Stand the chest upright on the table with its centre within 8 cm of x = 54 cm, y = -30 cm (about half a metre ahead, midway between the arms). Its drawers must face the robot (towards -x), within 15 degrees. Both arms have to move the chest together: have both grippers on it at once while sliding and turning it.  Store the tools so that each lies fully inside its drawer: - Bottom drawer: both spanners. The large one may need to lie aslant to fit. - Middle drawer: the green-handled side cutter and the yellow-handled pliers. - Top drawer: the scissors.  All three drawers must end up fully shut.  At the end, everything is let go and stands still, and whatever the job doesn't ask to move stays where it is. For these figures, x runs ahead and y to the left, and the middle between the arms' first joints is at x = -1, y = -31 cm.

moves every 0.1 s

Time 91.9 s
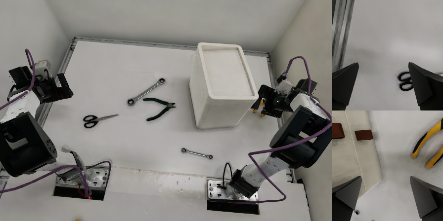C562 R609702360473578557591540488091 L393694371501571570598485514090

L524501507500508501460
L548501515500516503460
L569502521500523504466
L576501523501525505492
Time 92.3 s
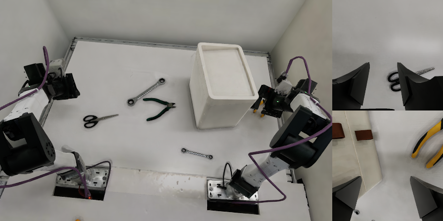C562 R609702360473578557591540488091 L408695374511572568599487497047

L571499522502524506495
L568500524502523506500
L568499527503524506500
L568494531505524506500
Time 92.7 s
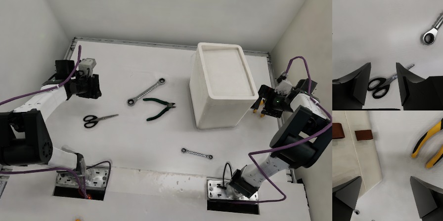C562 R609702360473578557591540488091 L431698377527575560595489472045

L569488535508524506500
L570486536510525506500
L571487536510525505500
L572489535509525505500
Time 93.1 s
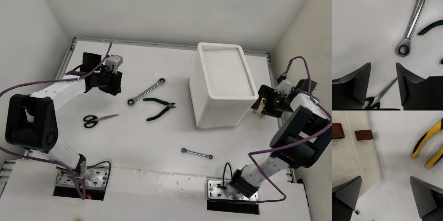C562 R609702360473578557591540488091 L454698383539575553585494447045

L569491533508524504500
L567494530508523504500
L557501522506519503500
L549509516503516503500
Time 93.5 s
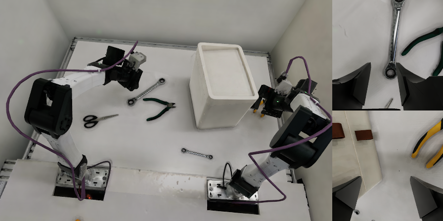C562 R609702360473578557591540488091 L473700390547575547571499430045

L535514509502511502500
L526516507501508502500
L517511505502505501500
L514506507503503500500
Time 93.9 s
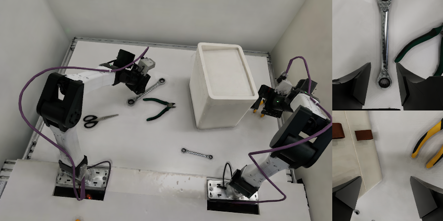C562 R609702360473578557591540488091 L479708389547578540566498425045

L511498509504502499500
L510494510505502498500
L509492509505502498500
L509492509505502498500
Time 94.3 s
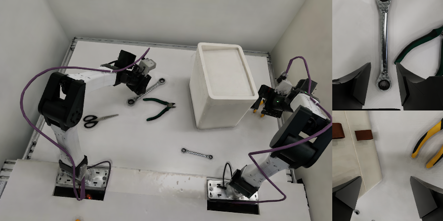C562 R609702360473578557591540488091 L479709389547578540566498425045

L508493508504502499500
L508493508504502499500
L508493507504502499500
L507494506503501499500
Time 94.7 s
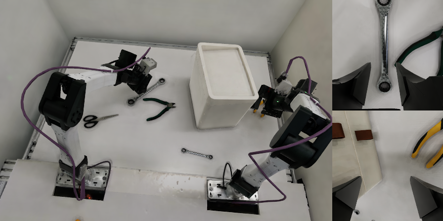C562 R609702360473578557591540488091 L481708390548577541565500424045

L504495504
L501497503
hold
hold
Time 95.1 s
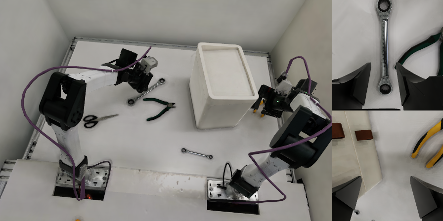C562 R609702360473578557591540488091 L482706391549576543565500424045

L499502499
L499502499
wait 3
L502510502
L505519505
L508527507
L509529507
L510522506
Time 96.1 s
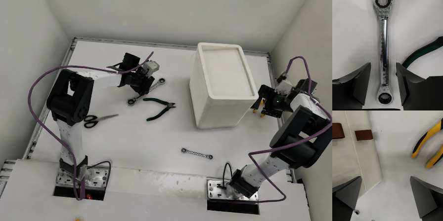C562 R609702360473578557591540488091 L483716392548578541565500424045

L509515507503500499500
L507510506503500498500
L505509504
L503510502
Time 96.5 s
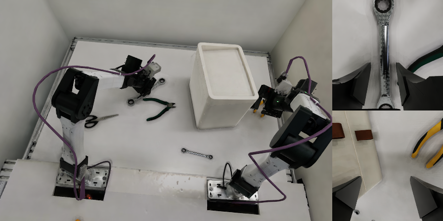C562 R609702360473578557591540488091 L485719395549576543564501424045

L502511499
L501512497
L501512496
L500510495
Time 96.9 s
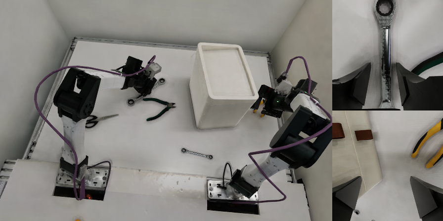C562 R609702360473578557591540488091 L486720396550575544564502424045

L500509493
L499508493
L499507493
L499507492
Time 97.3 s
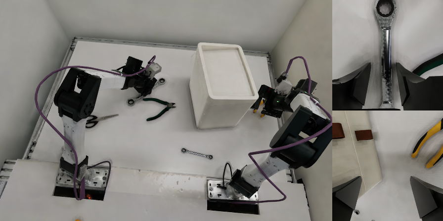C562 R609702360473578557591540488091 L486721396550575544564502424045

L499508492
L499507492
L500504495
L500504495498500500460
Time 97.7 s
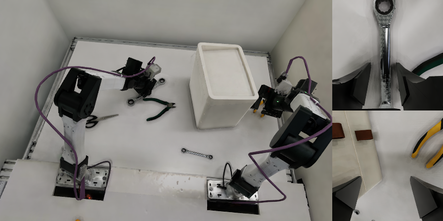C562 R609702360473578557591540488091 L486722395550575544565501424038

L500503495498500501460
L499503496498500501469
L497503497498500501484
L497503497498500501484
L497503497498500501483
L497503497
L497503497
L494485493
L491468489
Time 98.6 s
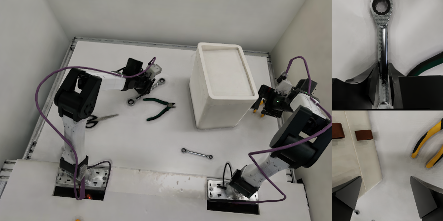C562 R609702360473578557591540488091 L486722394550575543564501424017

L494458479498504502490
L499448472500508501490
L513449464504515499490
L528451459508522496490
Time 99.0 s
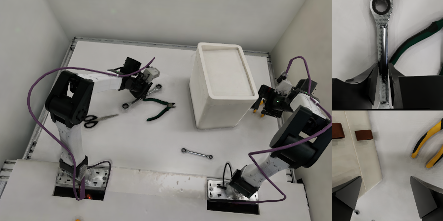C562 R609702360473578557591540488091 L482717383547582533561497421017

L543459449509529494490
L551467442509534492490
L554471440509536491490
L554472440508536490490
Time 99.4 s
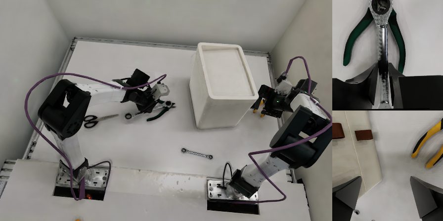C562 R609702360473578557591540488091 L492716361553583517535496406017

L555471441508537489490
L555472440507537488490
L551472445507533488490
L548472450506530488490
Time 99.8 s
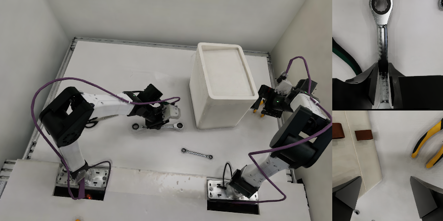C562 R609702360473578557591540488091 L502717339556583497502495400017

L540471465506523488490
L534471477506518487490
L526478492506512487490
L522485500505507488490
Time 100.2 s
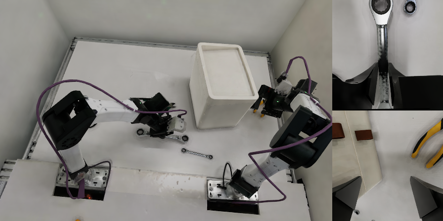C562 R609702360473578557591540488091 L506717330556582488487495401017

L520491504505505488490
L522495507505504487490
L524499508505504487490
L524502508505504488490
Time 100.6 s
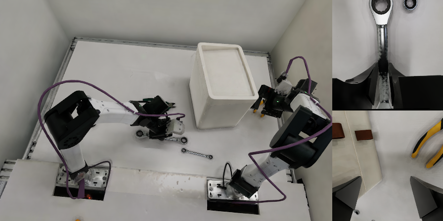C562 R609702360473578557591540488091 L506721330556582488486495401017

L524499508505504488490
L521498507504504489490
L518497506504503491490
L517498505503503492490
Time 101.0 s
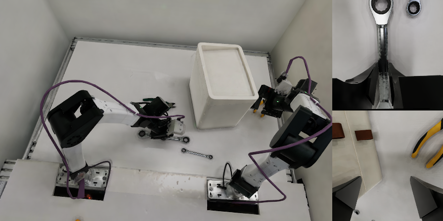C562 R609702360473578557591540488091 L508722330559580489485498401017

L515498504503503493490
L513498503502503494490
L512498502502503494490
L512498502502503494490
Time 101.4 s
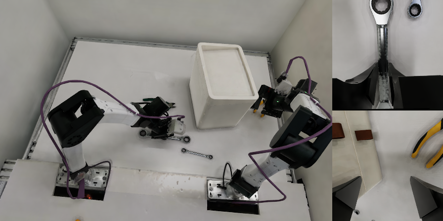C562 R609702360473578557591540488091 L509722331560579490485499401017

L512498502502503494490
L510498502501503495490
L508498501501503496490
L507498500501502497490
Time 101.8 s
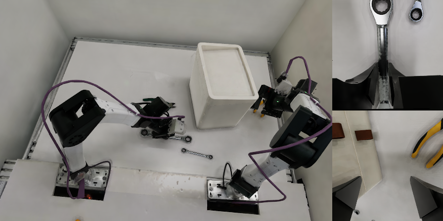C562 R609702360473578557591540488091 L510722331563577490484500401017

L505498499
L504498499
L504498500
L504498500
L503498500
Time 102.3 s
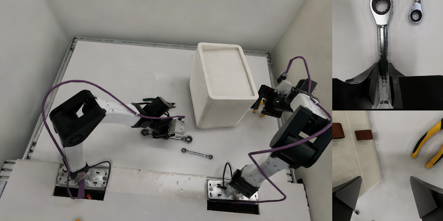C562 R609702360473578557591540488091 L511722331563577490484500401017

L503498500
L502499500
hold
hold
